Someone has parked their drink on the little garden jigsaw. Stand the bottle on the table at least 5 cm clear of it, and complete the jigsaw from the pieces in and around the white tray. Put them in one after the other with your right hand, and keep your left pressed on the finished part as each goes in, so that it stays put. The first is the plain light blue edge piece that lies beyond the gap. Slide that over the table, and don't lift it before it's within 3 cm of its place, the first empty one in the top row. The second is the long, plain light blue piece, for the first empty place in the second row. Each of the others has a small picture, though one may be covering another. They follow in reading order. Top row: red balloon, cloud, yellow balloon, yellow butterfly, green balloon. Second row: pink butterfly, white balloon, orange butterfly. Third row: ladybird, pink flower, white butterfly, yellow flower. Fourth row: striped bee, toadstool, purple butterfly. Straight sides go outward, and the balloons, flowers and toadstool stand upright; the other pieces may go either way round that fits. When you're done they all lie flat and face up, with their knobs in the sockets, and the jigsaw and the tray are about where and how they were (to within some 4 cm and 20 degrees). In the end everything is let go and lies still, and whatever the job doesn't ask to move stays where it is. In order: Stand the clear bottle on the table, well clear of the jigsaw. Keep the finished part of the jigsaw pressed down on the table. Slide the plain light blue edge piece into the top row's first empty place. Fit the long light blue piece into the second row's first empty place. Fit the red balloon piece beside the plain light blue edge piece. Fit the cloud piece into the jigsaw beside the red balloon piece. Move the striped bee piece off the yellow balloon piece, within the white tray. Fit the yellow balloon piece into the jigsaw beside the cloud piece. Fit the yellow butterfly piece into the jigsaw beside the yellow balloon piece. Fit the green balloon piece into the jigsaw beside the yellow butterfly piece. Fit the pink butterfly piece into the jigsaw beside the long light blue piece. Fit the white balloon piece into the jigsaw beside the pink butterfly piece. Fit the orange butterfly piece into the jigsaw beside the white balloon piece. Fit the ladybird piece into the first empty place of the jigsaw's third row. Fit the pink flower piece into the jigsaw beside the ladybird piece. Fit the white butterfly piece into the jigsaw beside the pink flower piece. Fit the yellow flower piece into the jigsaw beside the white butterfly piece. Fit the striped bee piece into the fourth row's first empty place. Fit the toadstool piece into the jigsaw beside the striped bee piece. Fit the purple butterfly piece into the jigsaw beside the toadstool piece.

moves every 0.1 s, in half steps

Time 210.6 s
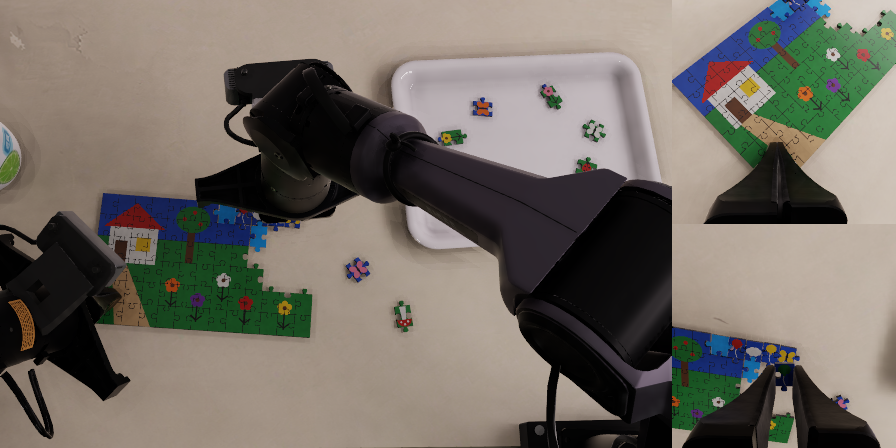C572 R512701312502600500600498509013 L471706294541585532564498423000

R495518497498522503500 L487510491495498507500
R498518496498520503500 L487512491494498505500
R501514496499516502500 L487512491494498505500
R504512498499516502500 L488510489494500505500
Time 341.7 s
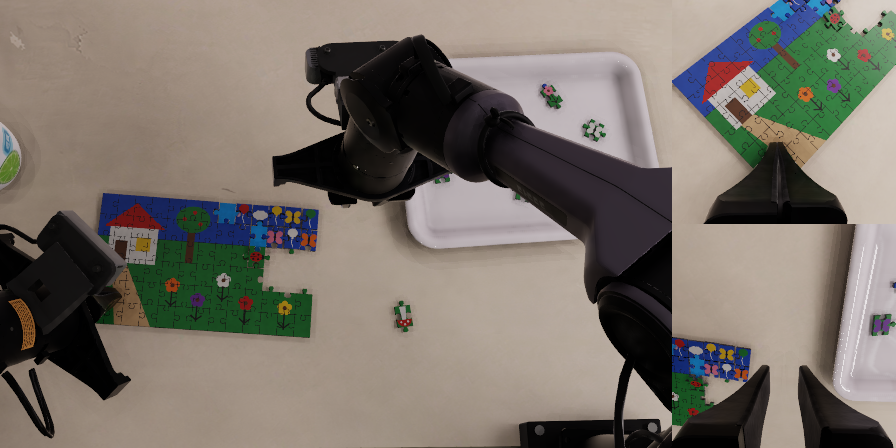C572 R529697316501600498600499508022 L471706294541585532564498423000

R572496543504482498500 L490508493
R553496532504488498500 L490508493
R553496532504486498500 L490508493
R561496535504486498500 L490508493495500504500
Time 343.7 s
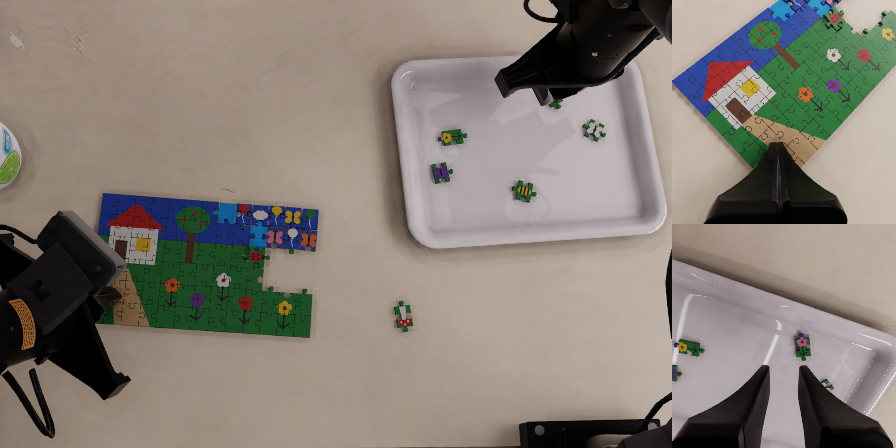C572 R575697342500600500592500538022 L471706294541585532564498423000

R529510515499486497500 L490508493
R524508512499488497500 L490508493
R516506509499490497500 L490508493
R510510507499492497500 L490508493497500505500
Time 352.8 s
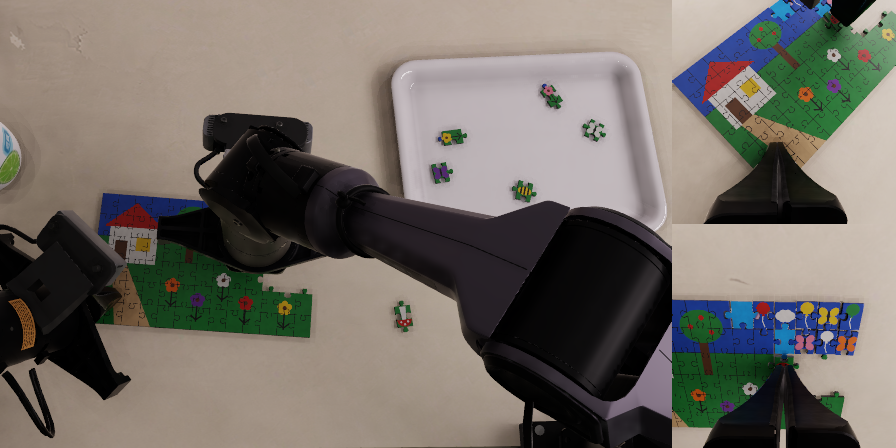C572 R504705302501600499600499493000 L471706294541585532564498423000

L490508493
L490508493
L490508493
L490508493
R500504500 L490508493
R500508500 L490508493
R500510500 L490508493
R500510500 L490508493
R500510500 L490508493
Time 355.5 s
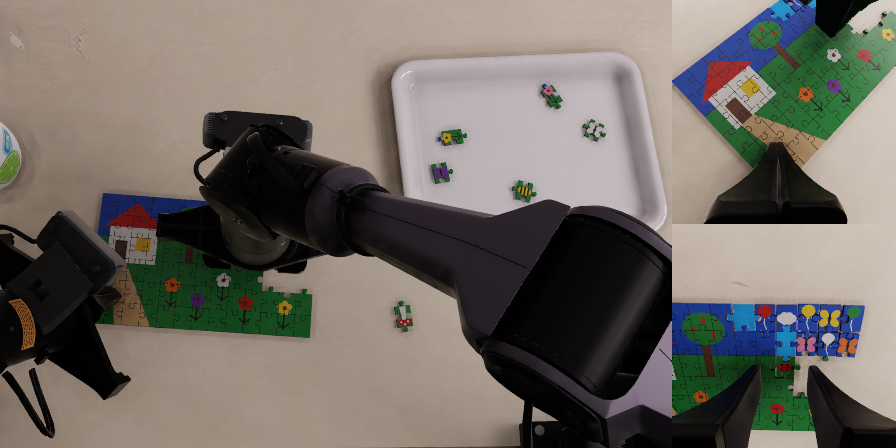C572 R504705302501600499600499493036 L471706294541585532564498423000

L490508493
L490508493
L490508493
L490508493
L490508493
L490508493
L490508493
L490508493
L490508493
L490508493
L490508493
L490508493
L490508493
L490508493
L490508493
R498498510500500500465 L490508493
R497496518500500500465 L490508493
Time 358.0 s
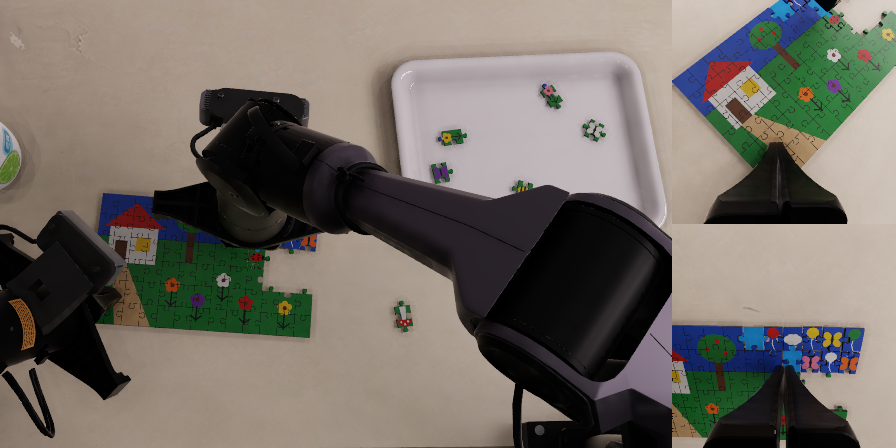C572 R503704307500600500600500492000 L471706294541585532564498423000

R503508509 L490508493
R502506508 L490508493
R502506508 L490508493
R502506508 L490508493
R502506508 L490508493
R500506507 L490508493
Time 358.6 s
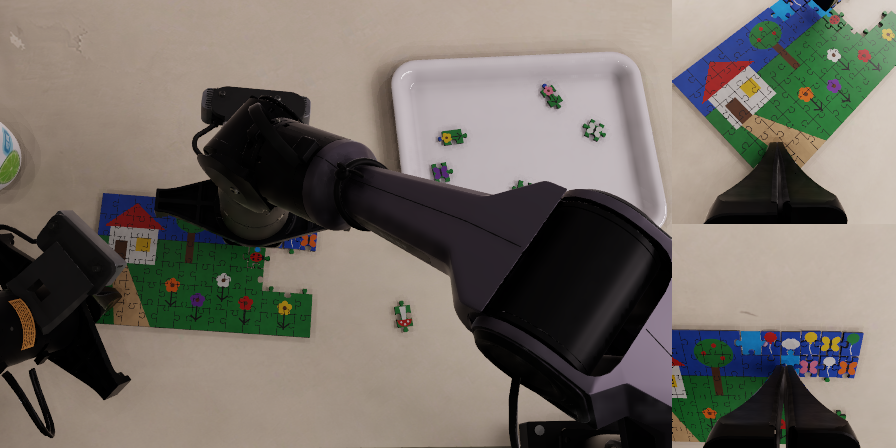C572 R503705308501600500600499492000 L471706294541585532564498423000

R499504504 L490508493
L490508493
L490508493
L490508493
L490508493
L490508493
R500504500 L490508493
R500506500 L490508493
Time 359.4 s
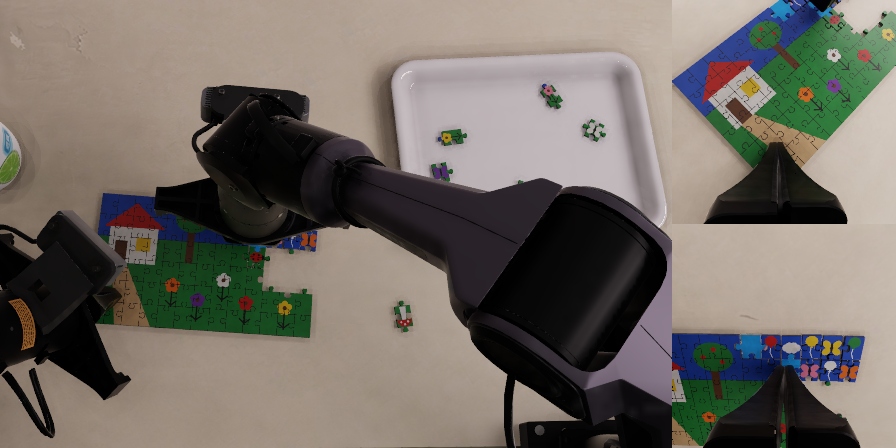C572 R503705308501600500600499493000 L471706294541585532564498423000

R500510500 L490508493
R500510500 L490508493
R500508500 L490508493
R500506500 L490508493
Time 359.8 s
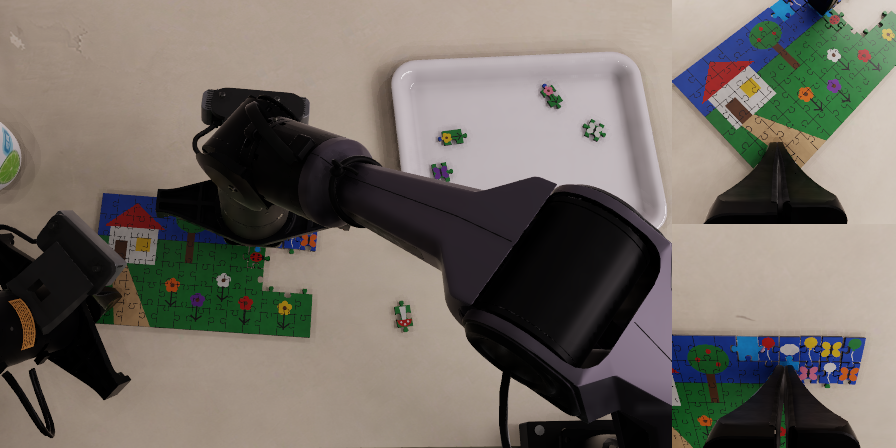C572 R504706308501600499600499493000 L471706294541585532564498423000

R500504500 L490508493
L490508493
L490508493
L490508493
R501504498 L490508493
L490508493
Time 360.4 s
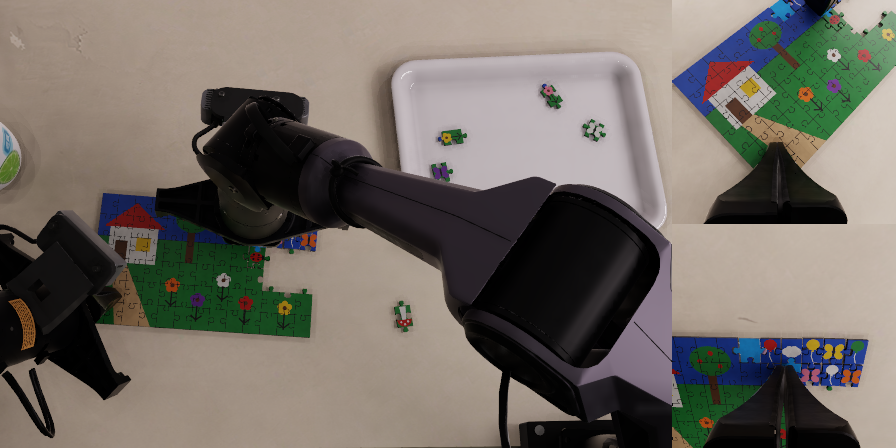C572 R503707308501600500600499493000 L471706294541585532564498423000

L490508493
L490508493
L490508493
L490508493
L490508493
L490508493
L490508493
R501500498 L490508493
R501500496 L490508493
R501500496 L490508493
R499498494 L490508493
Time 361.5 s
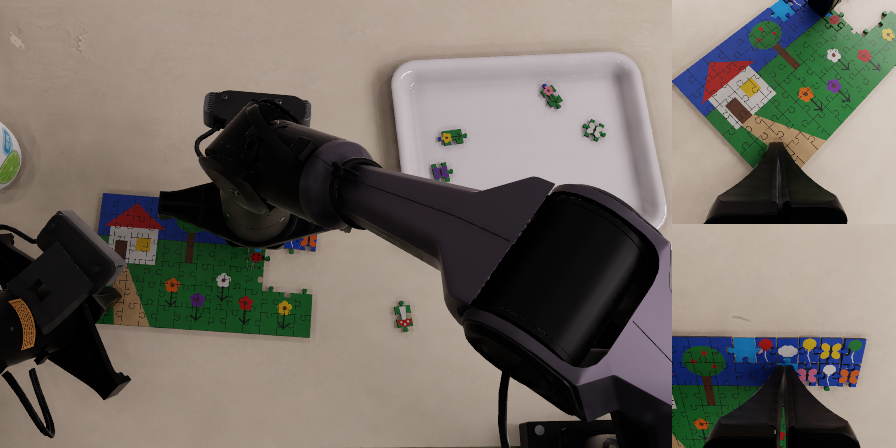C572 R504707308501600499600499493000 L471706294541585532564498423000

R497496493 L490508493
R498496492 L490508493
R498496492 L490508493
R497496493 L490508493
R497496493 L490508493
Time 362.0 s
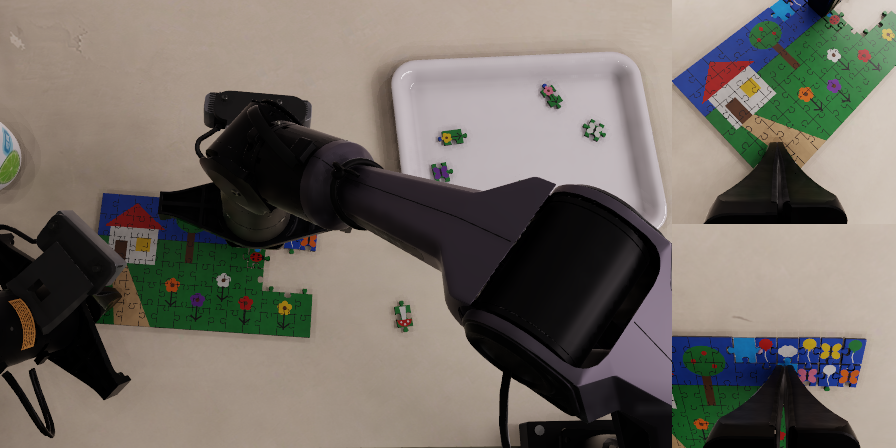C572 R504707308501600499600499493000 L471706294541585532564498423000

R498496492 L490508493
R499496494 L490508493
R499496497 L490508493
R498496499 L490508493
L490508493
L490508493
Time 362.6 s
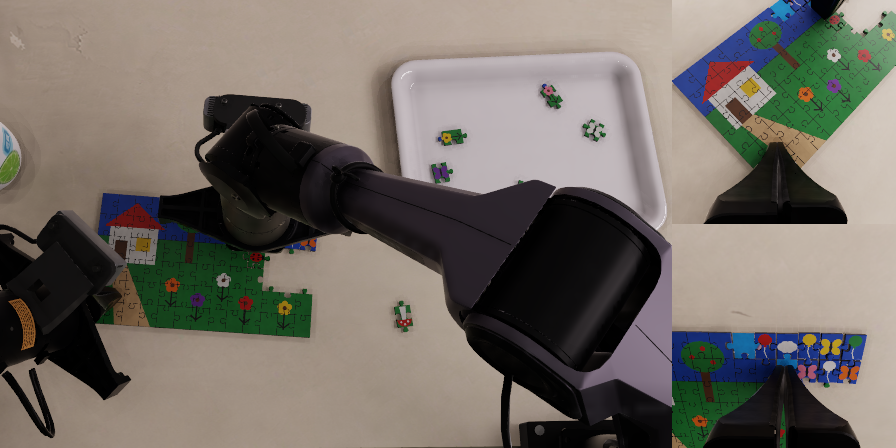C572 R504707307501600499600499493000 L471706294541585532564498423000

L490508493
L490508493
L490508493
L490508493
L490508493
L490508493
R499500504 L490508493
R499500509 L490508493
R498488506 L490508493
R498476506 L490508493
R498478506 L490508493
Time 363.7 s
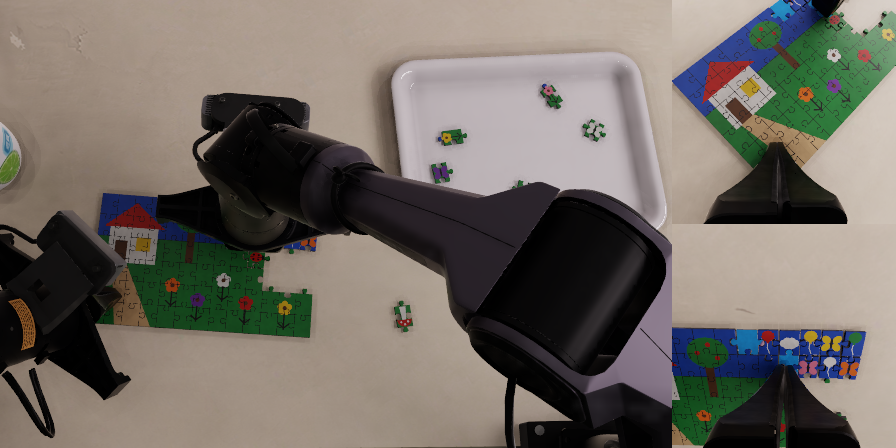C572 R504706307501600499600499493000 L471706294541585532564498423000

R498484506 L490508493
R501494498 L490508493
R501496491 L490508493
R503498485 L490508493
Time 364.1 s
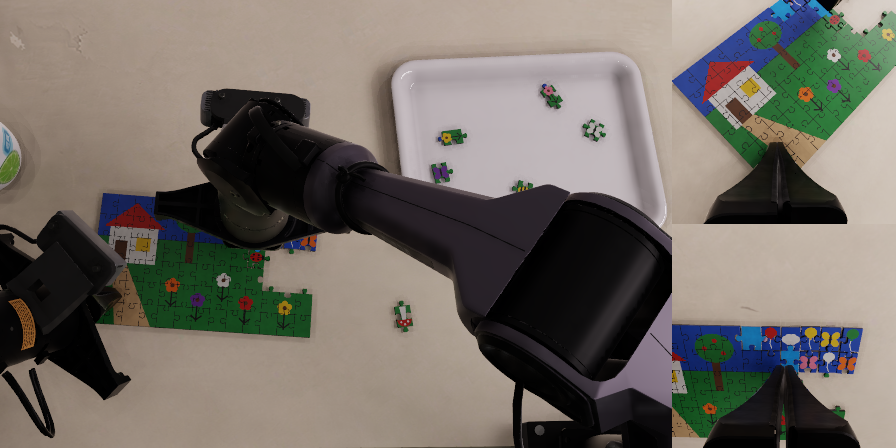C572 R503704307501600500600499493000 L471706294541585532564498423000

R502502487 L490508493
R503504485 L490508493
R501504484 L490508493
R501504481 L490508493
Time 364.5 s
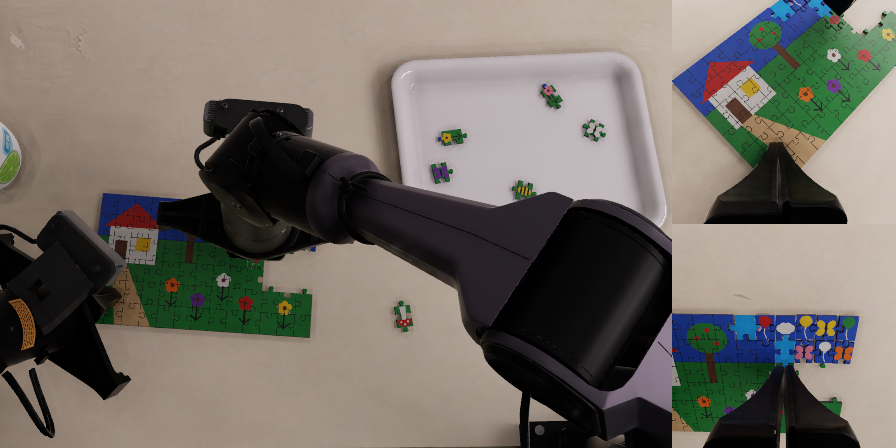C572 R504704304501600499600498493000 L471706294541585532564498423000

R500504483 L490508493
R499504487 L490508493
R497502493 L490508493
R498502496500500500536 L490508493
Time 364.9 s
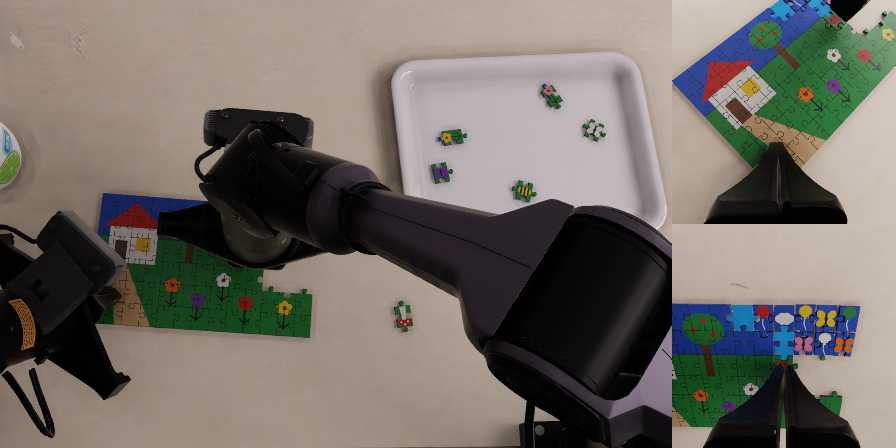C572 R504704303502600499600498493006 L471706294541585532564498423000

R499502497500500500536 L490508493
R499502497500500500525 L490508493
R499502497500500500506 L490508493
L490508493
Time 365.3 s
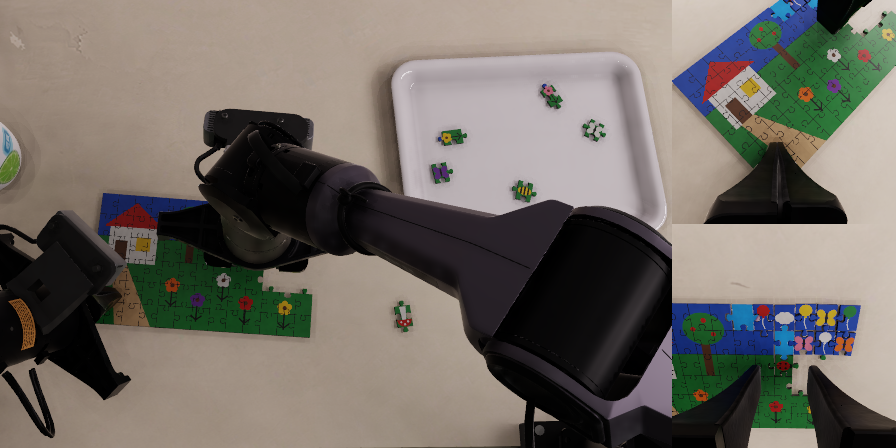C572 R504704302502600499600498492036 L471706294541585532564498423000

L490508493
L490508493
L490508493
L490508493
L490508493
L490508493
L490508493
L490508493
L490508493
L490508493
L490508493
L490508493
L490508493
L490508493
L490508493
R498500510500500500464 L490508493
R496500519500500500464 L490508493
R494498523500500500480 L490508493
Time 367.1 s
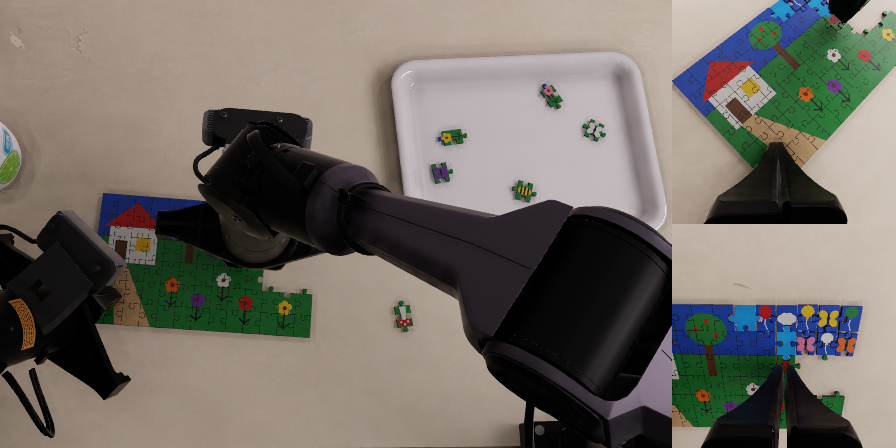C572 R504704303501600500600499492001 L471706294541585532564498423000

R495500525 L490508493
R497504525 L490508493
R501504523 L490508493
R501504523 L490508493
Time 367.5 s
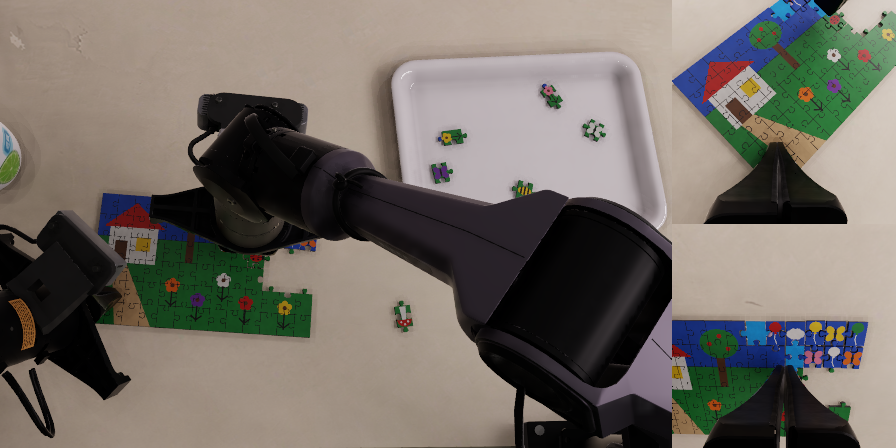C572 R502704306500600500600500492000 L471706294541585532564498423000

R504506519 L490508493
R504510515 L490508493
R506510509 L490508493
R504508508 L490508493
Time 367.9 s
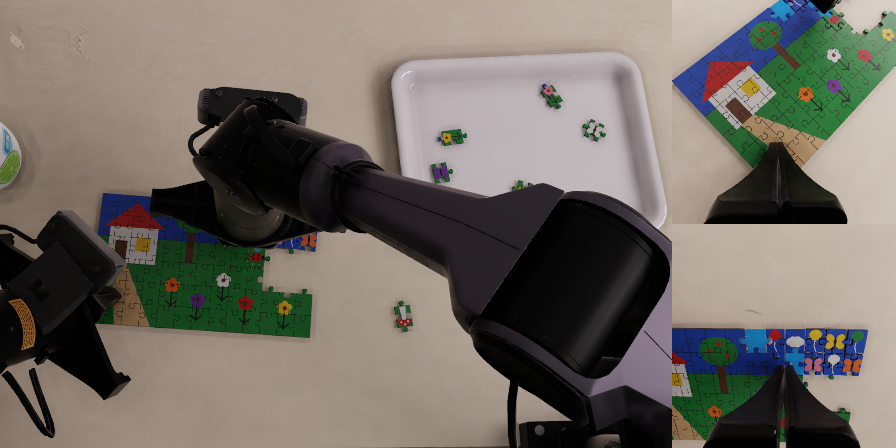C572 R502704307500600500600500492000 L471706294541585532564498423000

R504506508 L490508493
R504506508 L490508493
R504506508 L490508493
R504506508 L490508493
R503504507 L490508493
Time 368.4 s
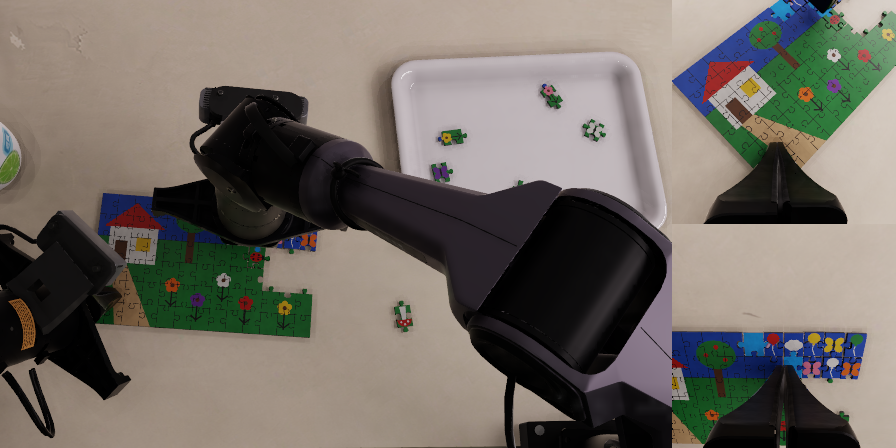C572 R503705308501600500600499492000 L471706294541585532564498423000

R501502506 L490508493
L490508493
L490508493
L490508493
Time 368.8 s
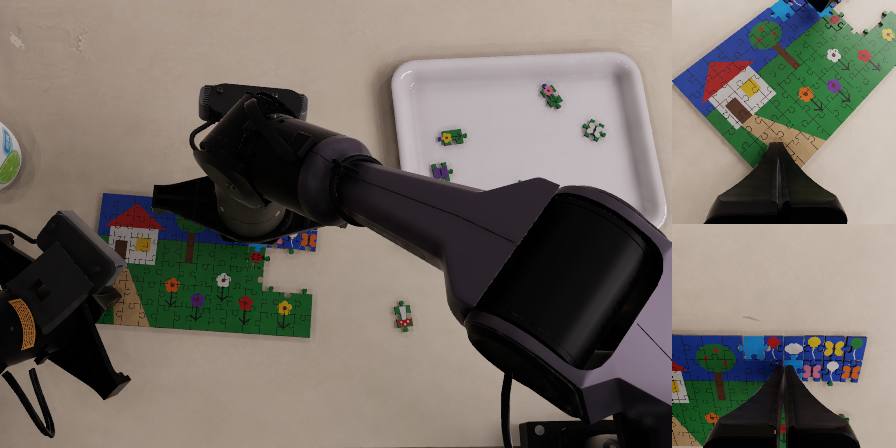C572 R503705308501600499600499492000 L471706294541585532564498423000

L490508493
L490508493
R500502500 L490508493
R501506498 L490508493
R501510498 L490508493
R503512499 L490508493
R503510499 L490508493
R501508498 L490508493
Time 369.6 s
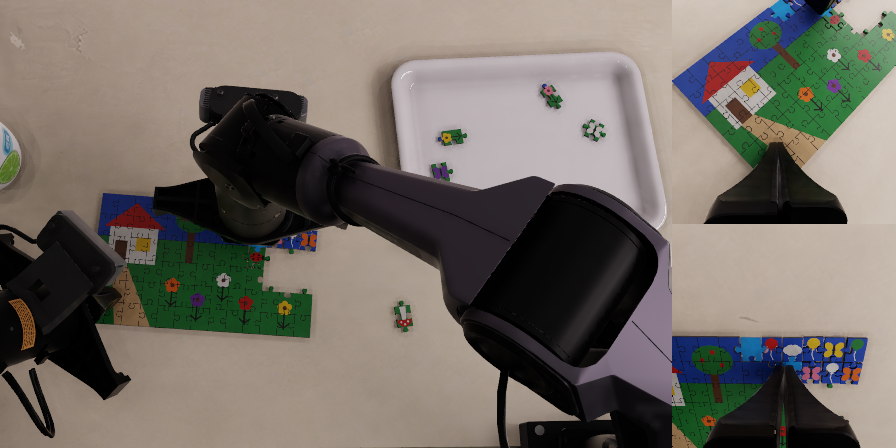C572 R503706308501600499600498492000 L471706294541585532564498423000

R501506498 L490508493
R503506499 L490508493
R501504498 L490508493
R501504498 L490508493
R504504498 L490508493
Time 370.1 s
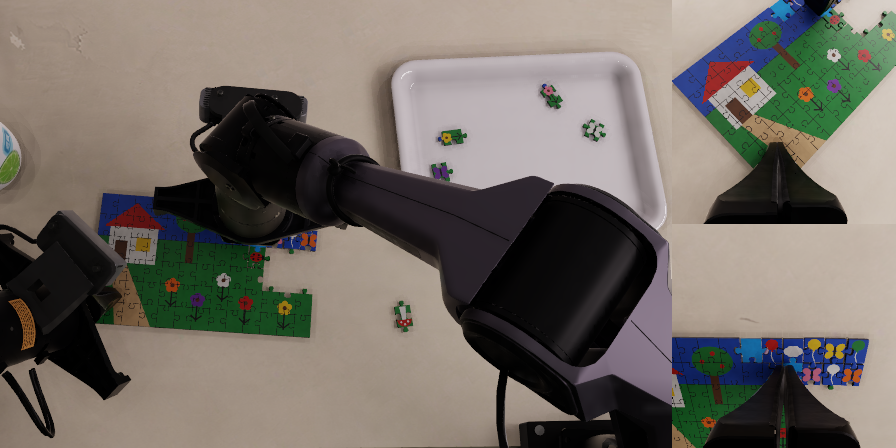C572 R503706308501600499600499492000 L471706294541585532564498423000

R504504498 L490508493
L490508493
L490508493
L490508493
L490508493
L490508493
L490508493
L490508493
R498498499 L490508493
R499498497 L490508493
R499498494 L490508493
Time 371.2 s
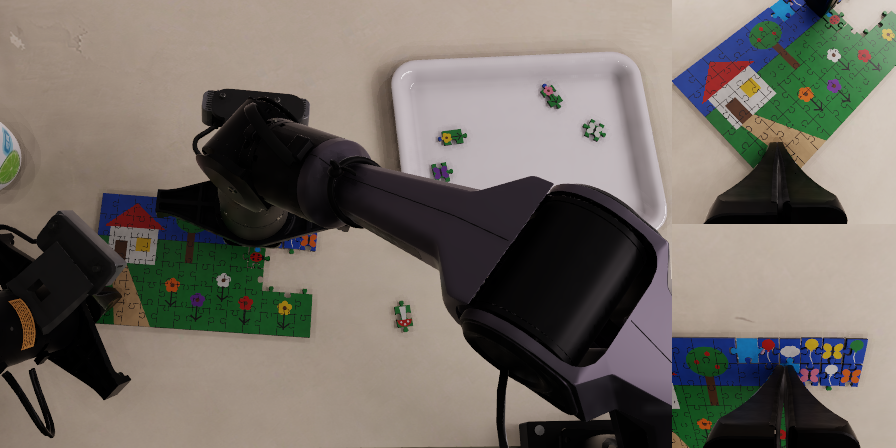C572 R504707308502600499600498492000 L471706294541585532564498423000

R500498493 L490508493
R497498493 L490508493
R496496492 L490508493
R496496492 L490508493
R496496492 L490508493
R497496493 L490508493
R497496493 L490508493
